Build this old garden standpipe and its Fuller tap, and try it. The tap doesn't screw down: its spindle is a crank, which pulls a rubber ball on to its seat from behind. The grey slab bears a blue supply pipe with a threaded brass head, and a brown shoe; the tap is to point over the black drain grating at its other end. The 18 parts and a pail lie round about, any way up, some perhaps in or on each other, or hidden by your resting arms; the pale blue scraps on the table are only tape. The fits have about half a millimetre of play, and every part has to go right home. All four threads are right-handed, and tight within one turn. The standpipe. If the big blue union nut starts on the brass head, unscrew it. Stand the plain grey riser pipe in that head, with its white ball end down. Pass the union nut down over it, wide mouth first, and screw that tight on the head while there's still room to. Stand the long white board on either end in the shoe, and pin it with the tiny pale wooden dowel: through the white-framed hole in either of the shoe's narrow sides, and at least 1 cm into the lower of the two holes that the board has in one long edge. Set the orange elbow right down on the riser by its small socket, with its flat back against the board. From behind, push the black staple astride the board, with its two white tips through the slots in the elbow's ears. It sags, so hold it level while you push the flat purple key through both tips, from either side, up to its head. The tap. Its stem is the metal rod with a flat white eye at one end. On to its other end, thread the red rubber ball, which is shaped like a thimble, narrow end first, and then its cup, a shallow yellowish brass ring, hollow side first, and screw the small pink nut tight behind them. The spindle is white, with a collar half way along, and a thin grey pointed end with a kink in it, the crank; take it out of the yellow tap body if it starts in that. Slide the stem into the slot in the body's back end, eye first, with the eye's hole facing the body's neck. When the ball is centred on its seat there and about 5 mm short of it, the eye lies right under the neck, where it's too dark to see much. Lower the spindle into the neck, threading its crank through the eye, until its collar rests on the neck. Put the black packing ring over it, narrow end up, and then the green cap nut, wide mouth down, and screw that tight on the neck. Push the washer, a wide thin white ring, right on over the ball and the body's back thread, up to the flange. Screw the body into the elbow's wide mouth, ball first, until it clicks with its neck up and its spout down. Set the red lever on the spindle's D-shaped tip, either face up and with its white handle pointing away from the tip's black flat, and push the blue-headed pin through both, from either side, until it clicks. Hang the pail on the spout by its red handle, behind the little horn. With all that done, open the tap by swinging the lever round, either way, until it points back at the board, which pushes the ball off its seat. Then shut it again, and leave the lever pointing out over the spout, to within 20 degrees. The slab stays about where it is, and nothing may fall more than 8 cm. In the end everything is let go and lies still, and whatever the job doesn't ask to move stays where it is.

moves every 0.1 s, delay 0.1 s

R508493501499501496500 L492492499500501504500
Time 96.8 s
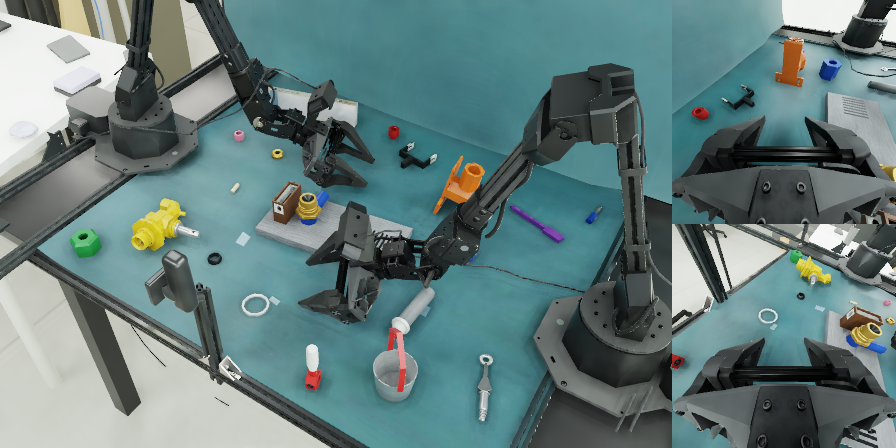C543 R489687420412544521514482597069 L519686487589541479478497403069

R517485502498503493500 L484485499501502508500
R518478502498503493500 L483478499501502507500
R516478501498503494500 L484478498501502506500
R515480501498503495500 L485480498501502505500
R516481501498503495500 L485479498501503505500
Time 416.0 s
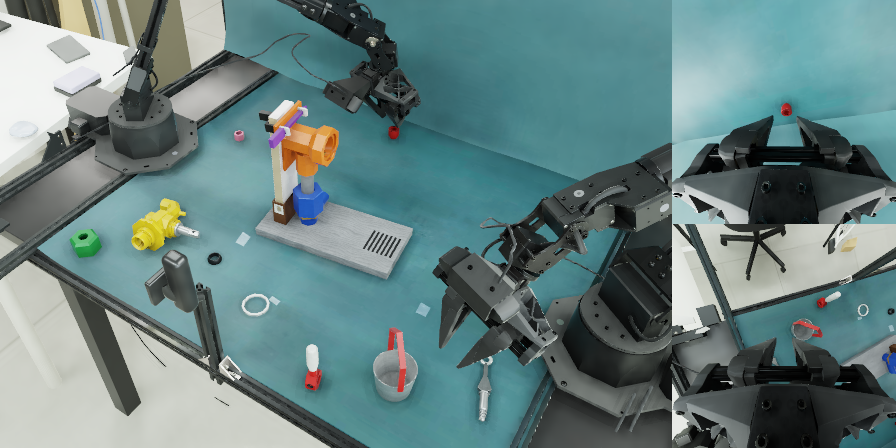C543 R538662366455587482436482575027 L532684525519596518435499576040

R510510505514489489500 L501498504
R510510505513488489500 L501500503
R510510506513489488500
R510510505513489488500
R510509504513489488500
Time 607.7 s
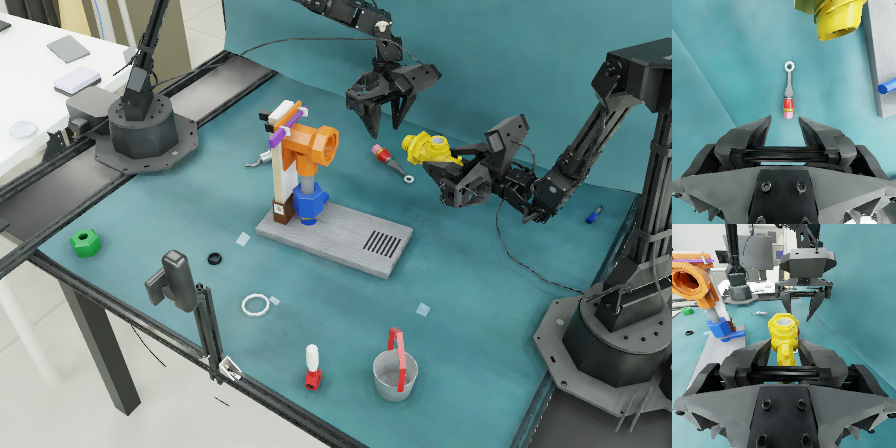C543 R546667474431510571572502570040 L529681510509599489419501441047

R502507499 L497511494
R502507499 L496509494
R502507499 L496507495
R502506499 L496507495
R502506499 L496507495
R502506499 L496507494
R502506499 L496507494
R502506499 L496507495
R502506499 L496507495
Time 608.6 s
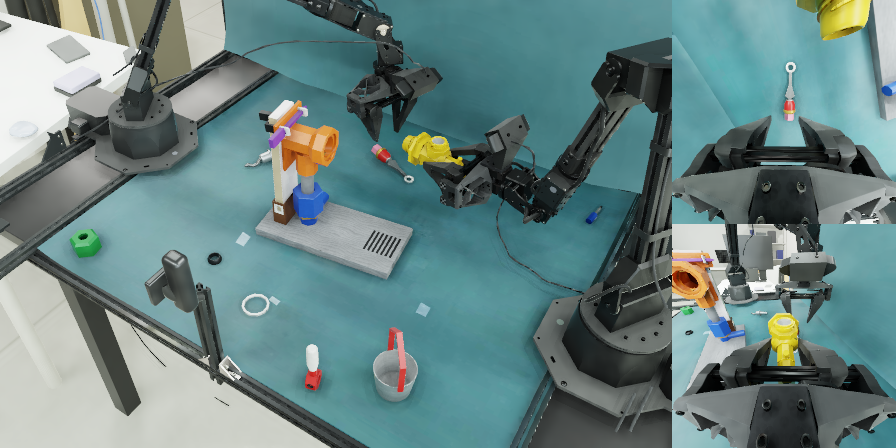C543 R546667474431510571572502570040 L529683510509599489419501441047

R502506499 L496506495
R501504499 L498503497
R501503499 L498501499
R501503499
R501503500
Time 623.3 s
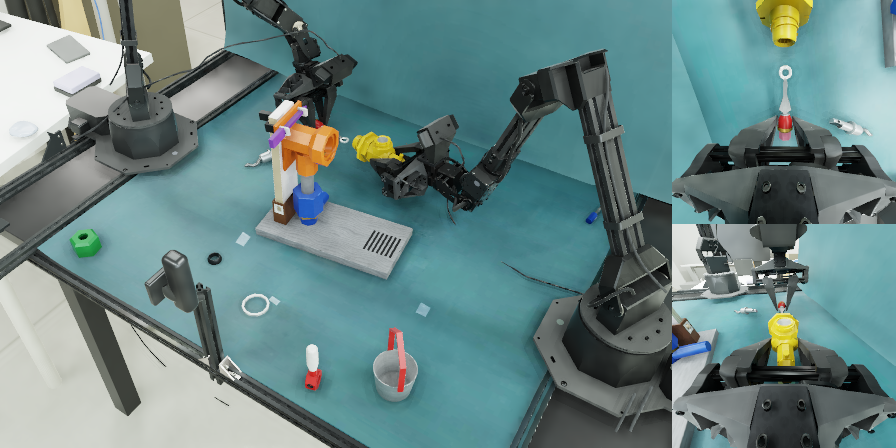C543 R525684499431512571572502569040 L495692527521596480430500429024

L499502501
L499502501
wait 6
R500505499
R500508499
R500511498
R499515498
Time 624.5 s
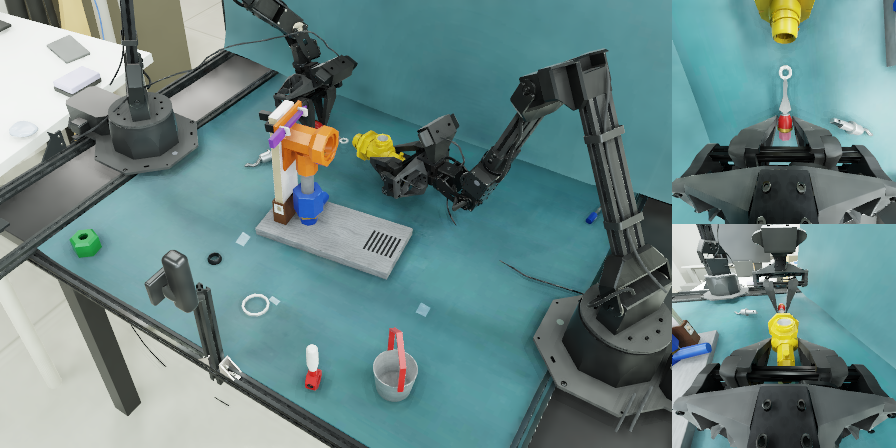C543 R525684499431511572572502569040 L495692528521596480430500428024

R499514498
R499514499
R500515499
R500514499
R500511499
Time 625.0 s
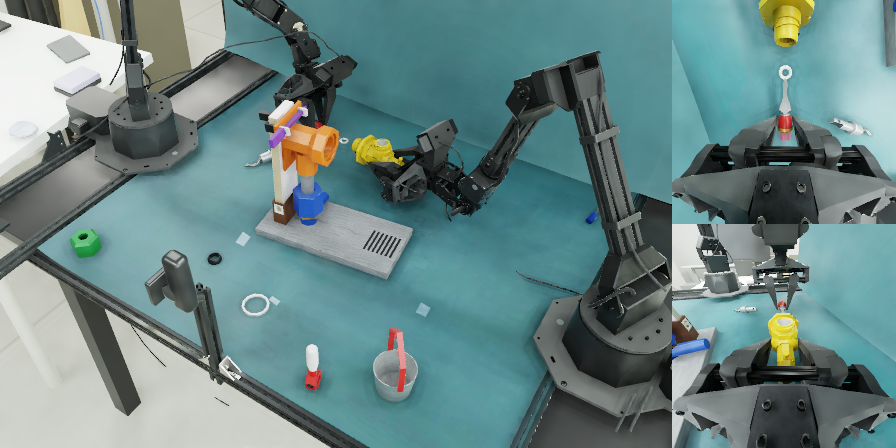C543 R524687499431511572572502569040 L495692528521596480430500428024

R500509499
R500508499
R500508499
R500508499
R500508499
R500508499
R500507499
R500504500
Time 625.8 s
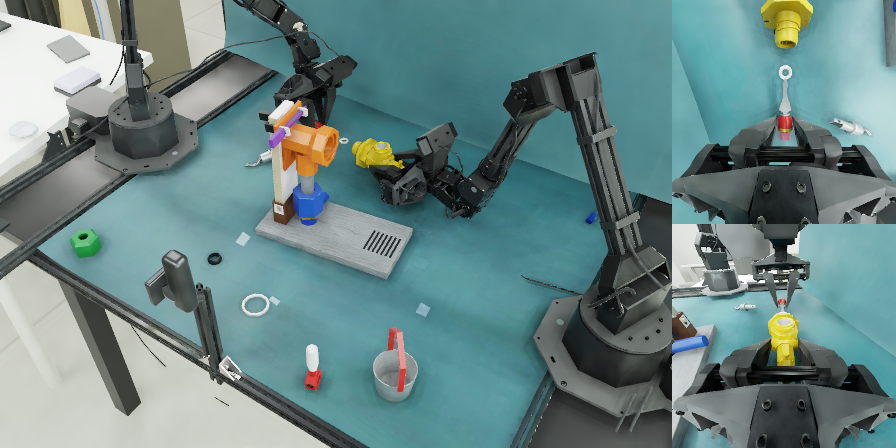C543 R524688499431511571572502569040 L495692528521596480430500428024

R500502500
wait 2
R500502500 L502501496
R500502500 L505501495
R500503500 L506501492
R500503499 L506500494
R500503499 L507499494501500499490
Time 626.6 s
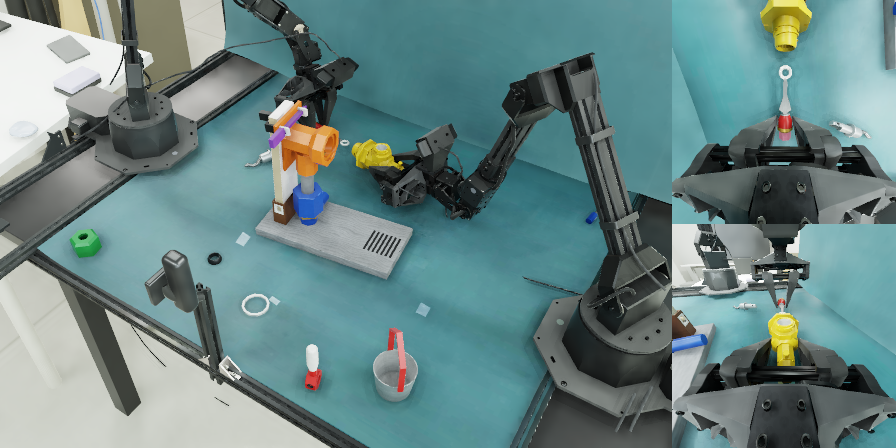C543 R524689499431511571572502569040 L495693526520596479430499428024

R500502500 L508499494
R500503499 L509500493
R500503499 L508499494
R500503499 L505499496
R500503499 L504499498
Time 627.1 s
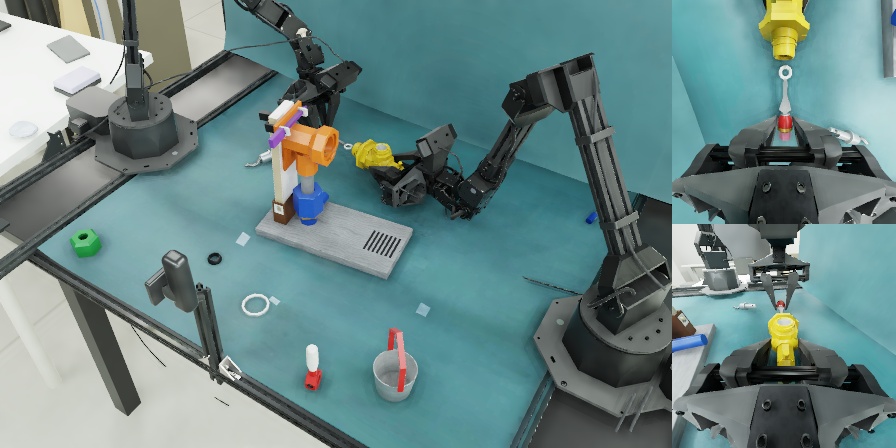C543 R524689499431511571572502569040 L497693524521596480431500428024

R500503499 L503499499
R500503499 L503499499
R501503500 L504498499
R501502500 L503498499
R501502500 L503499499
R501502500 L503499499
R501502500 L503498499
R501502500 L503499499
R501502500 L503499499
R501502500 L503499499
R501502500 L503498499
R500502499 L503499499
R501502500 L503499499
R501502500 L503499499
R500502499 L505498498501501499490
R500502499 L506498496
R501502500 L508498495
R501502500 L508498495501501498490
R500502499 L506498497
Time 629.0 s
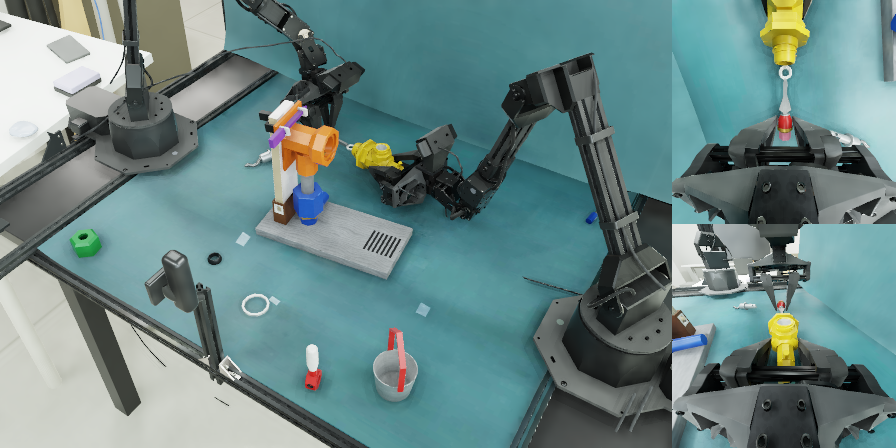C543 R524689499431511571572502569040 L498693523521596481431501428024

R500502499 L504499498
R501502500 L503498499
R500502499 L503498499
R500502499 L502499499
R500502499 L502499499
R501502500 L502499499
R501502500
R501502500 L501499500
R501502500 L501499500
R500502499 L501499500
R501502500
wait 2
L504499498
L505500496
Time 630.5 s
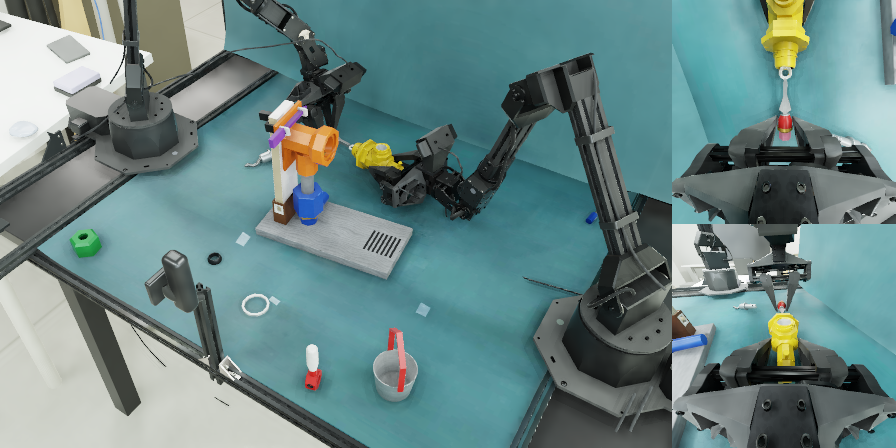C543 R524689499431511571572502569040 L500692522523596481431502428024

L505500495
L504501495
L505501495
L505500496
L504500497
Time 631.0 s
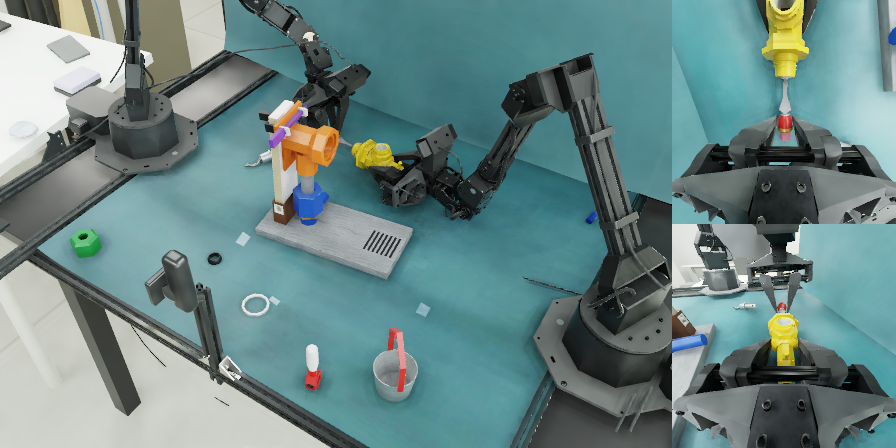C543 R524689499431511572572502569040 L502693520523596481430502428024

hold
hold
hold
hold
L503499497
L506499494
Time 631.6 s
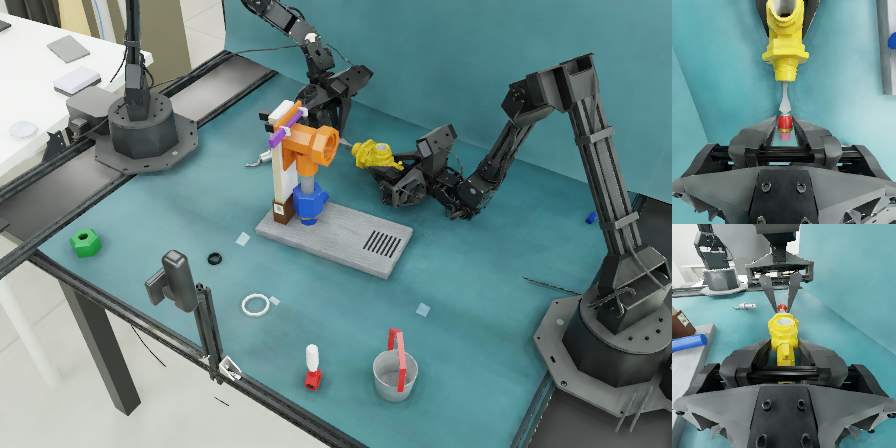C543 R524689499431511572572502569040 L503693520523596481430502428024

L506499494
L506500495
L506499495
L506499495
L506499495
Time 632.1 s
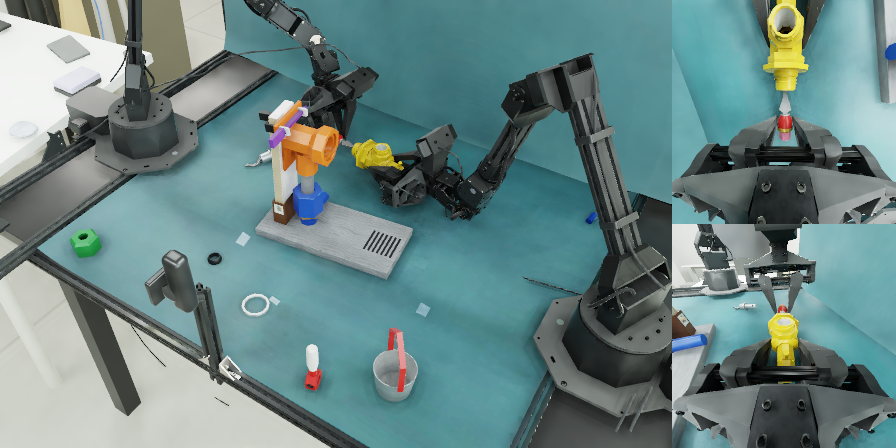C543 R524689499431511572572502569040 L506692517523596481430502428024

L506500495
L506499494
L504499496
L503499499
hold
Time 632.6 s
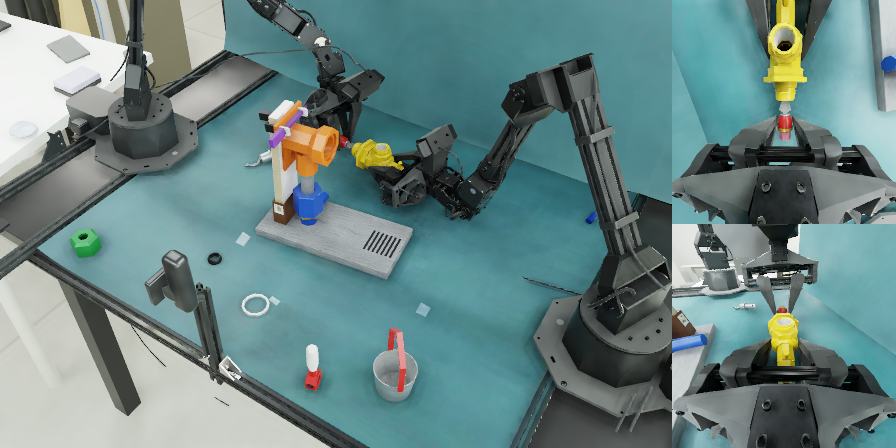C543 R524689499431511572572502569040 L508692515523596481430502428024

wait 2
L503500498
L505500496
L506499494
L506500494
L505500495
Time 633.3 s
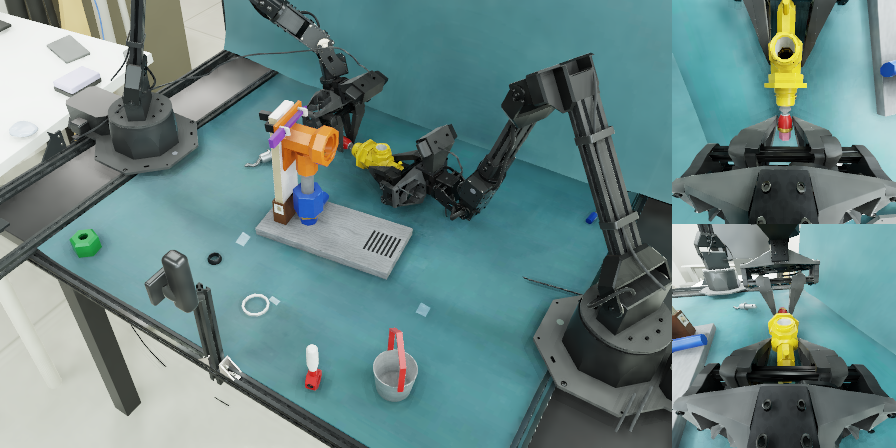C543 R524689499431511572572502569040 L509692513523596481430502428024

L505500495
L505500495
L504500495
L503500497
L502500499
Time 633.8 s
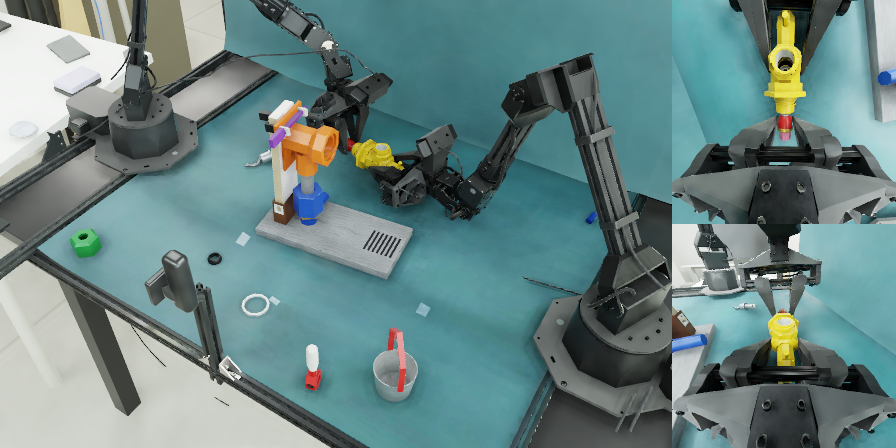C543 R524689499431511572572502569040 L511692511522596481430502428024

hold
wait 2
L501500499501500501490
L502500497501500502490
L503500497
L503500497
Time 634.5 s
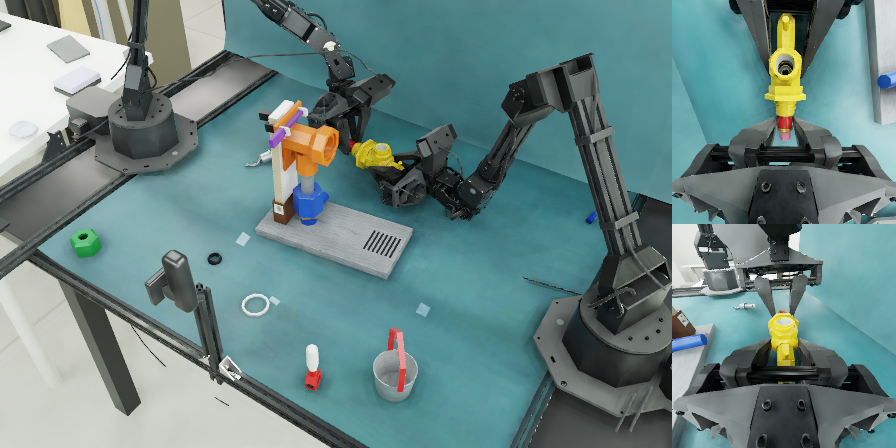C543 R524689499431511572572502569040 L512692511521596482431502428024

L502500498
hold
hold
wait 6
L500500500501500500514
L500500500501500500514
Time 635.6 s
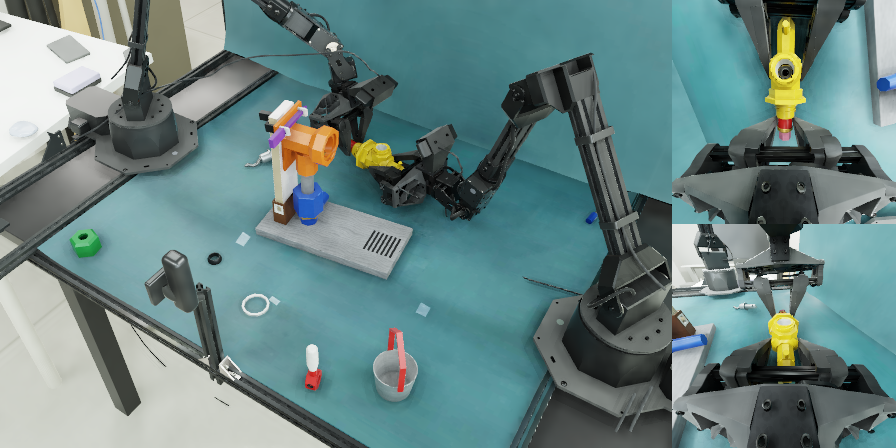C543 R524689499431511572572502569040 L513692510521596482430502428024

L500501500500500500511
hold
hold
hold
hold
hold
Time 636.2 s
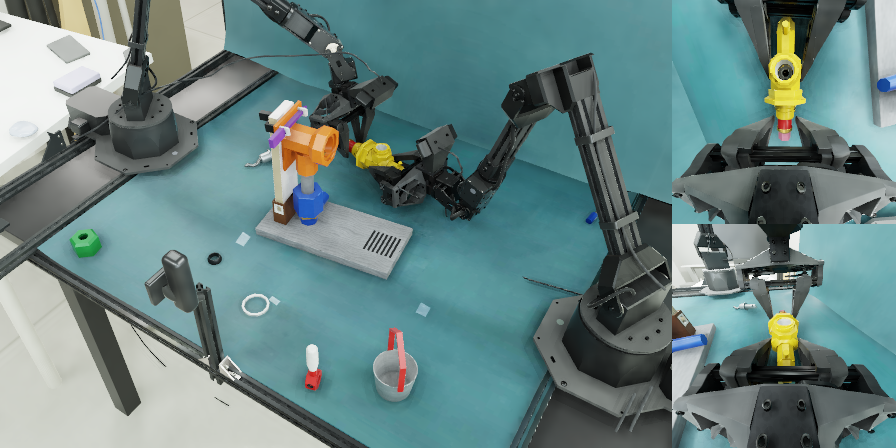C543 R524689499431511572572502569040 L513692510521596483431502428036

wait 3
L498492502
L496485503
L492478502500498501500
L490472501500497500500
L480467497500494501500
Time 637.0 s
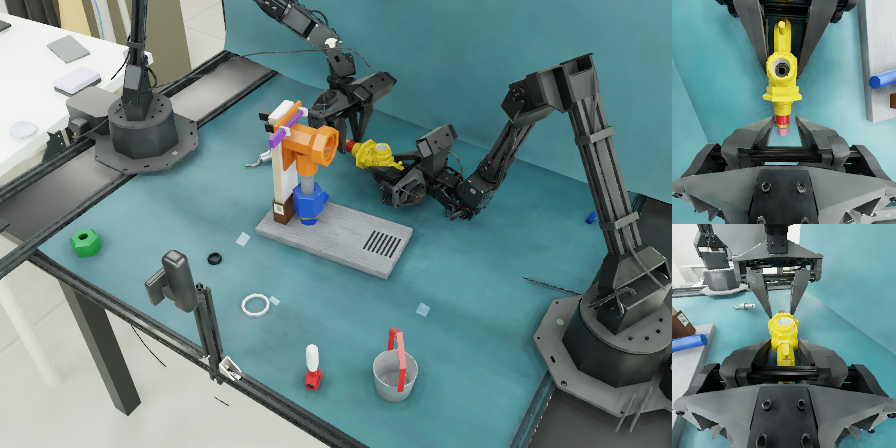C543 R524689499431511572572502569040 L511689510519597482431501428036

L470464491500493502500
L470471489500494502500
L474479488500496502500
L475483490500496502500
L475483491499496502500
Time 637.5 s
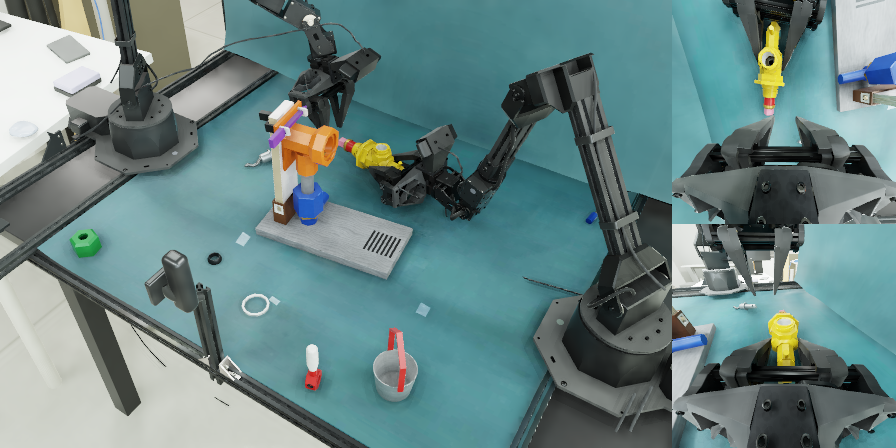C543 R524689499431511572572502569040 L501676506519597484439498421036

L476483490499496502500
L476484491500496503500
L478486492500496502500
L478487492500496502500
L478486492500496502500
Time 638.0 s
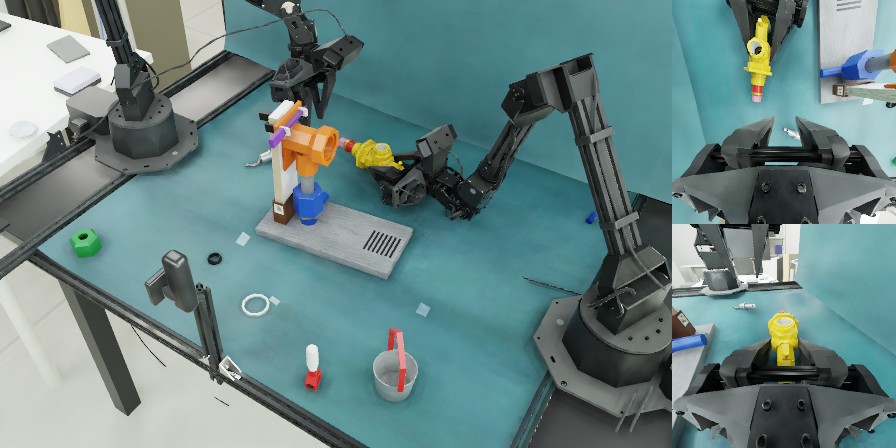C543 R524689499431511572572502569040 L492669503518597484445496417036

L477486491500496503500
L476486491500496503500
L476486491500496503500
L477486491500497503500
L478488492500497503500
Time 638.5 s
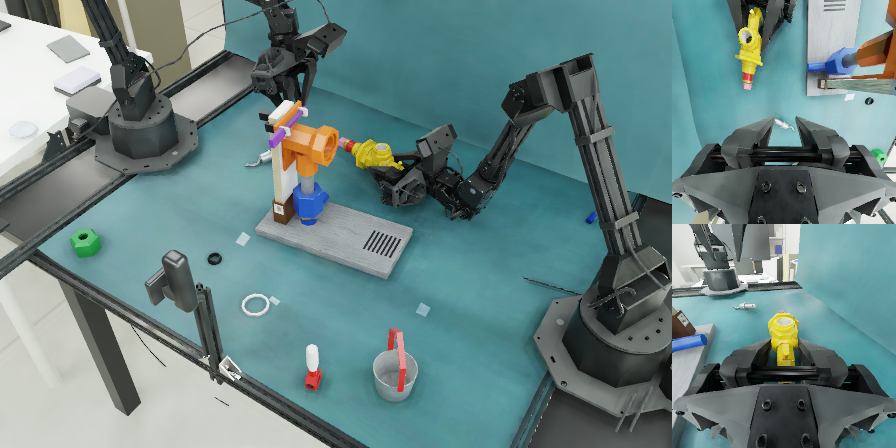C543 R524689499431511572572502569040 L484662499516597484450494413036

L478489493500496503500
L478489493500496503500
L477488492500496503500
L476487491500496503500
L476487492501496503500
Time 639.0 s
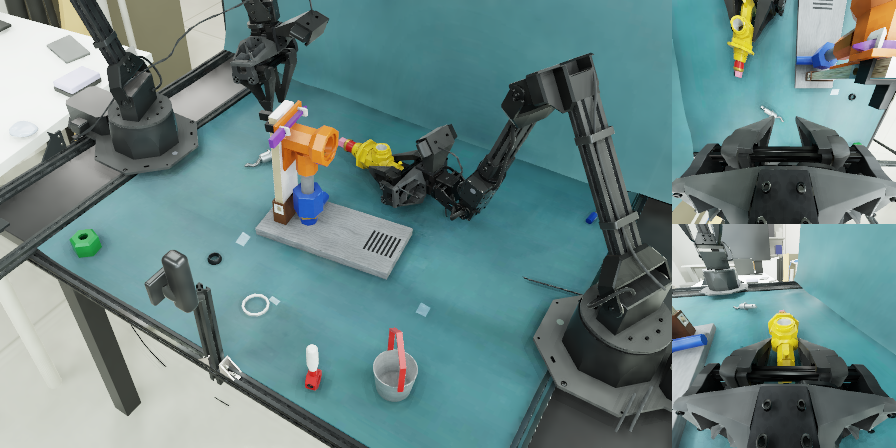C543 R524689499431511572572502569040 L476655496515597483456491410036

L477488492501496503500
L479489493501497503500
L481490494500497503500
L481489493500496503500
L480486492500495503500
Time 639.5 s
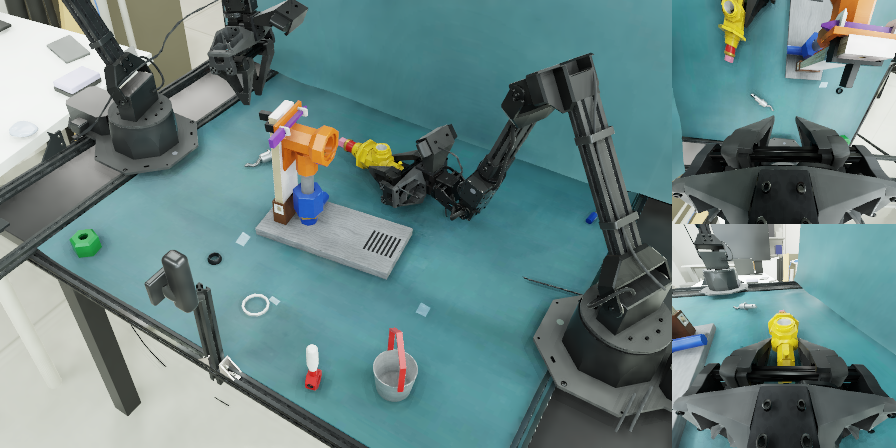C543 R524689499431511572572502569040 L467649492513598484462490408036

L480485491501496502500
L480484491501496502500
L482485492500496502500
L483486493500497502500
L484486493501496502500
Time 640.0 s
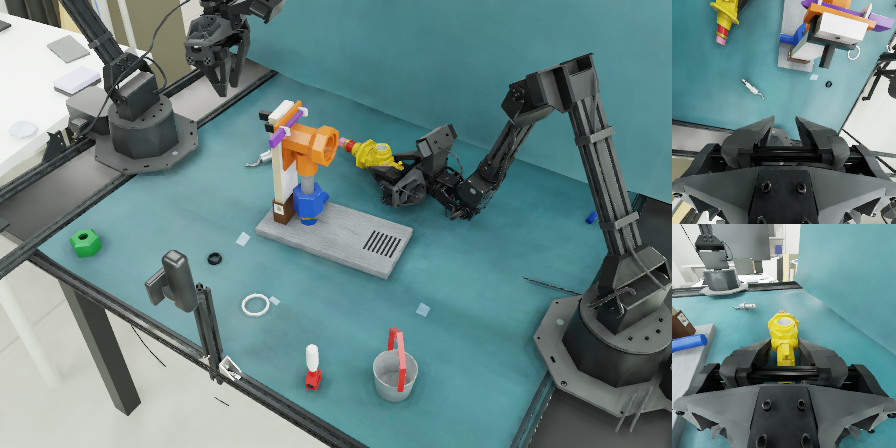C543 R524689499431511572572502569040 L457642488510598484470487405036

L483485492501496502500
L480483490500496502500
L478482490500496502500
L486488494501497501500
L494495497
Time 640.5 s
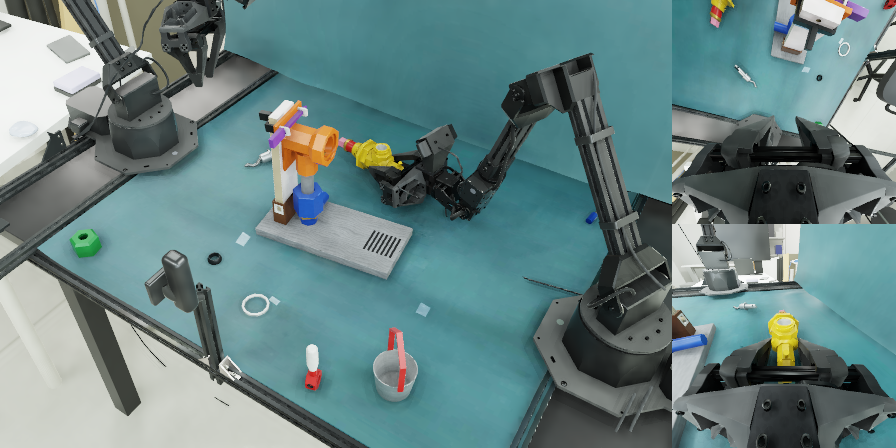C543 R524689499431511572572502569040 L448635484509598483476486404036

hold
L502501500
L502501500
L502501500
L502501500
L502501500
L502501500
L502501500
L502501500
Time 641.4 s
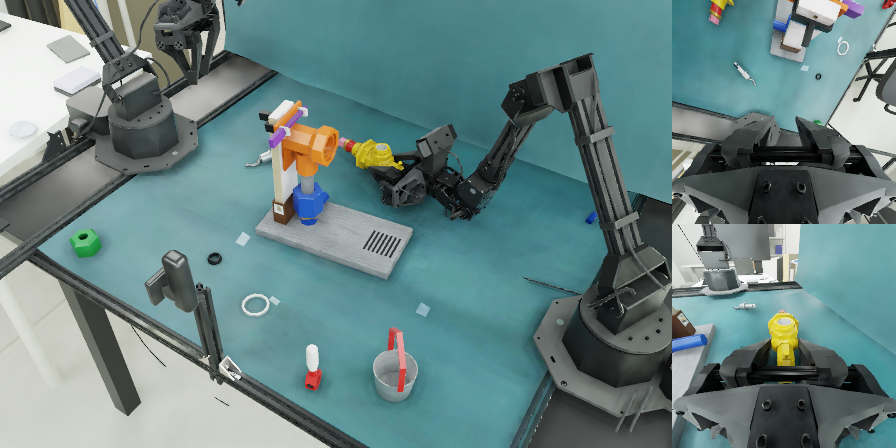C543 R524689499431511572572502569040 L448634484509598484477486404036

hold
hold
L487490493500497502500
L473479488499494503500
L466475486499494503500
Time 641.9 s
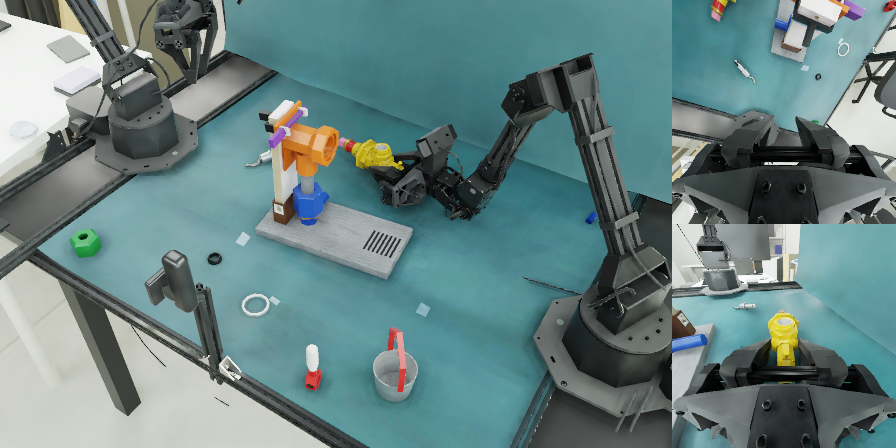C543 R524689499431511572572502569040 L444632483508599485483486403036

L466475488499495503500
L475486496500495503500
L482495503499494502500
L500511512499493502500
L512524517500493503500
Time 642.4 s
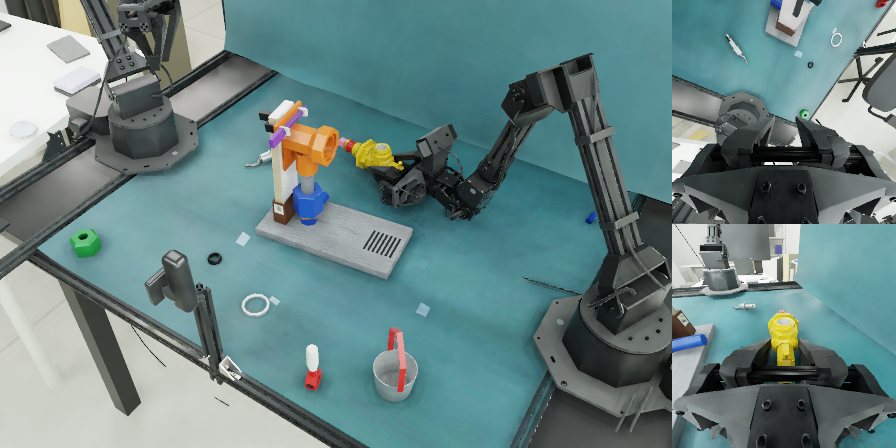C543 R524689499431511572572502569040 L434626480506598483491483402036

L516525517500493503500
L517527518500493503500
L518529518500494504500
L516526516500494504500
L513523514500495503500
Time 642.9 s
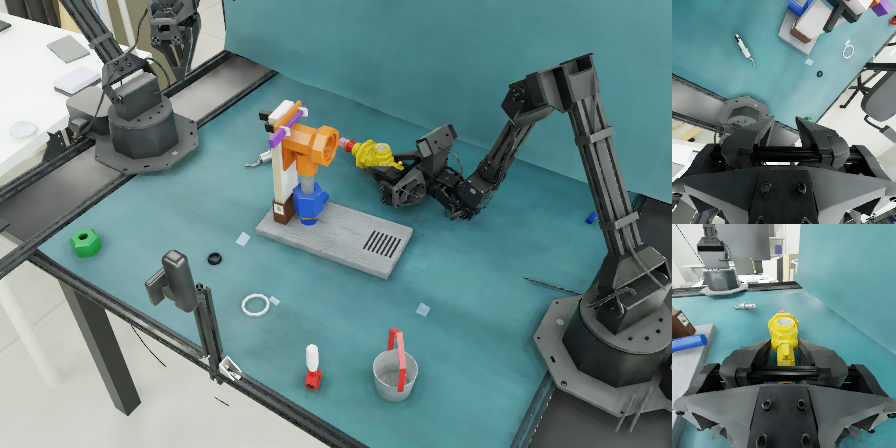C543 R524689499431511572572502569040 L443636488504598483502483402036

L511521511500496503500
L512522512500496503500
L513524513500495504500
L514524514500495504500
L513524514500495504500
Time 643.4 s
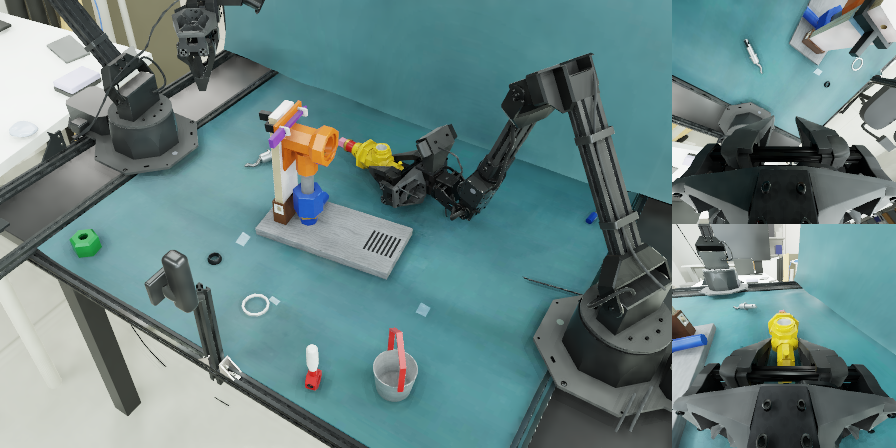C543 R524689499431511572572502569040 L448643493503598483507482402036

L512522513499495504500
L511521512499495503500
L511521512499495503500
L511522512500496503500
L512523513500495504500
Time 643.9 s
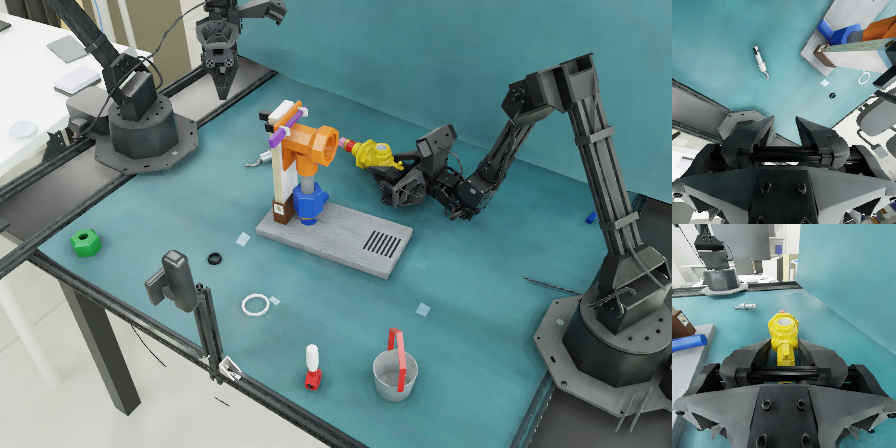C543 R524689499431511572572502569040 L455652498501598482515482403036

L512524514499495504500
L512523513499495504500
L511522513499495503500
L510521512499496503500
L509520512499496503500
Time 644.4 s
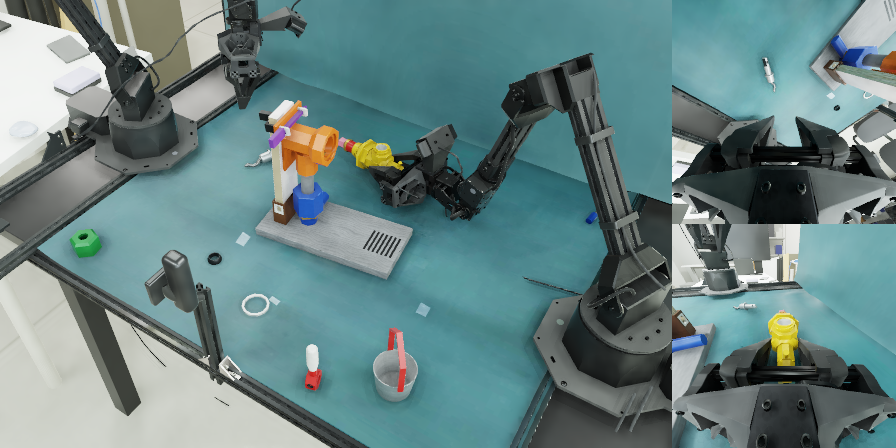C543 R524689499431511572572502569040 L462660503499598481522482404036

L510521512499495503500
L511523513499495503500
L511523513499495503500
L511523514499495503500
L513525514499494503500
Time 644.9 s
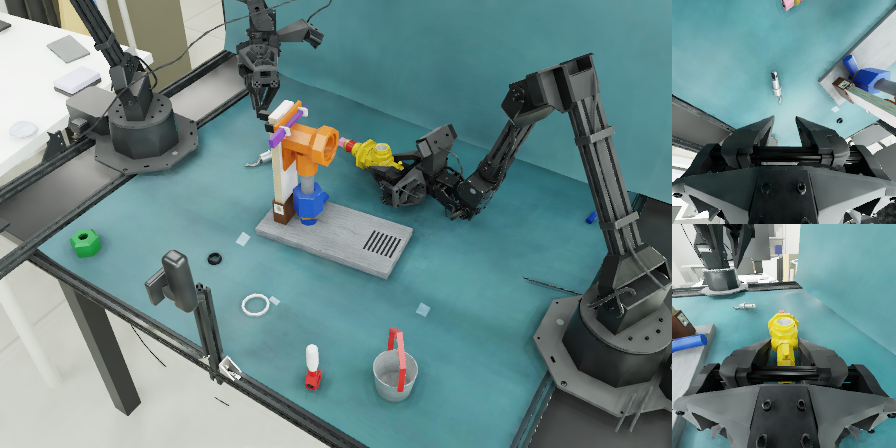C543 R524689499431511572572502569040 L468667508498598481528482406036

L513525514499494503500
L512522513499494503500
L510515509499496501500
L508513506499497500500
L505512504
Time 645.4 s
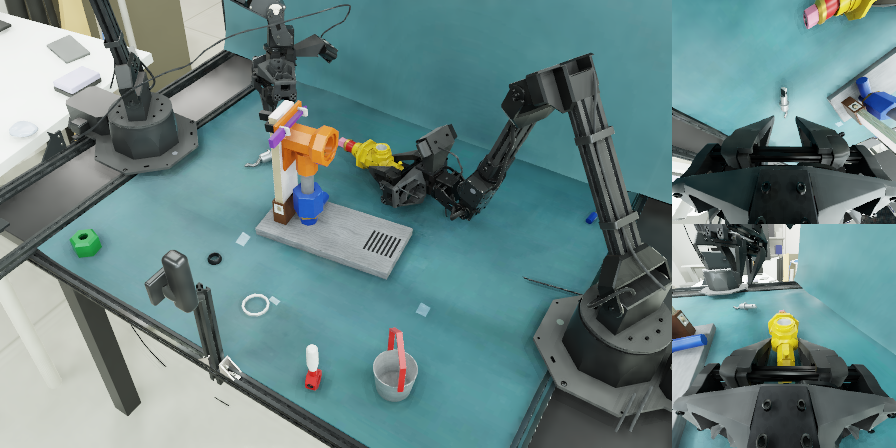C543 R524689499431511572572502569040 L474678513495598480536483408036

L504510504499498500500
L502507503
L500506501
L499506500
L498508499
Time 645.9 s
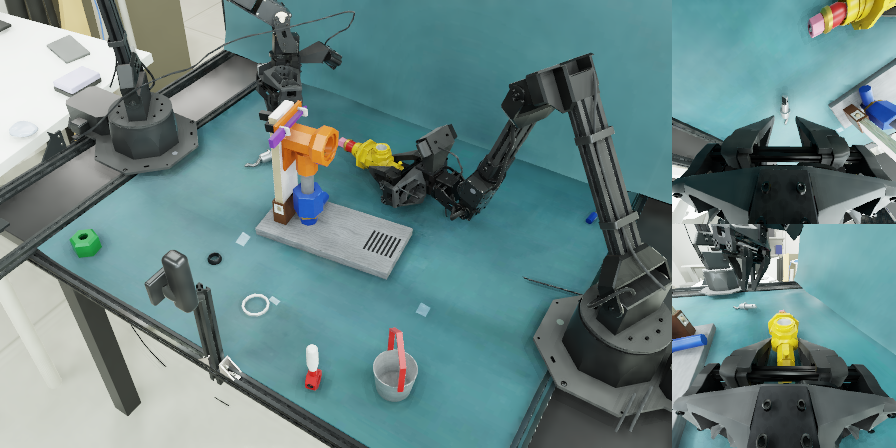C543 R524689499431511572572502569040 L475681514495598479538482409036

L496509498
L495509498
L494506498
L494504498
L494503498
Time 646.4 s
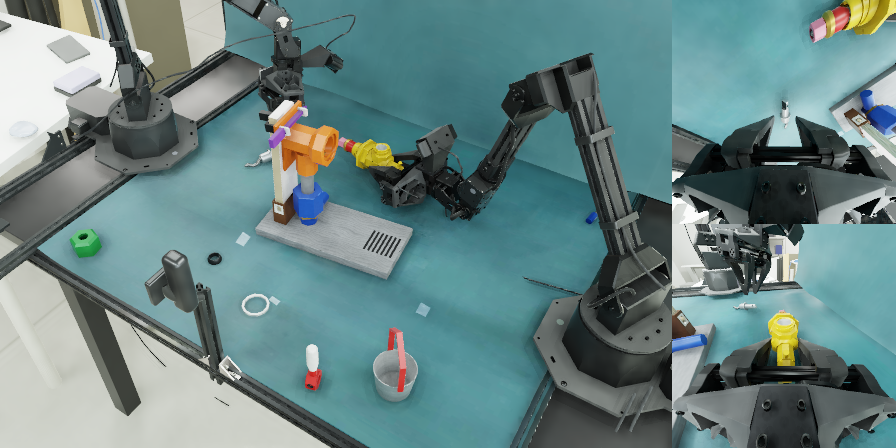C543 R524689499431511572572502569040 L476683514496598479538482409036

L494502498
L494502498
L493502498
L494502498
L494502498
L494502498
L494502498
L494502498
L496501499
L498500500
hold
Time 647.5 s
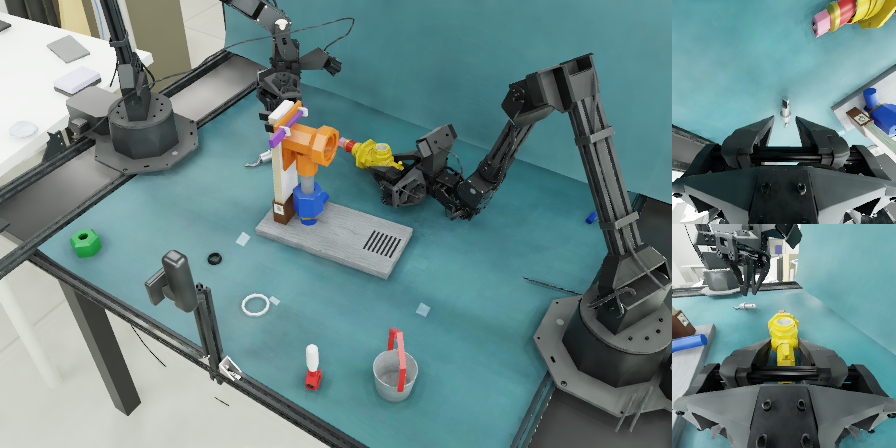C543 R524689499431511572572502569040 L475684513495598479538482409036

hold
L499508498498499499500
L498515496497499498500
L499516496497498498500
L499515498
L498514498
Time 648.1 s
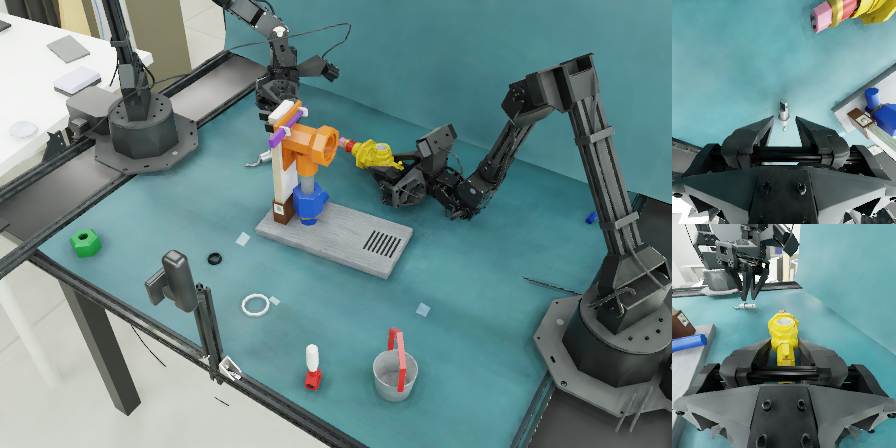C543 R524689499431511572572502569040 L475688512498597476538478410036

L498513499
L498511498
L498510498
L499510498
L499510498
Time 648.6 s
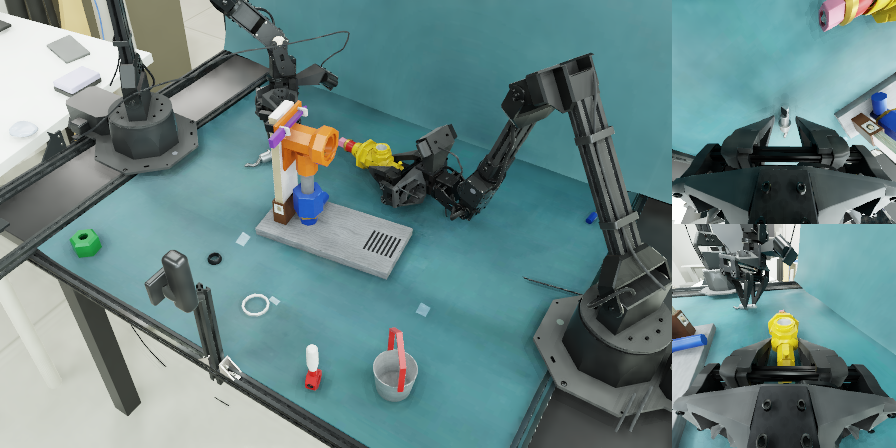C543 R524689499431511572572502569040 L475692511498597475539478411036

L499508499
L498505499
L498503499
L498502499
L498502500
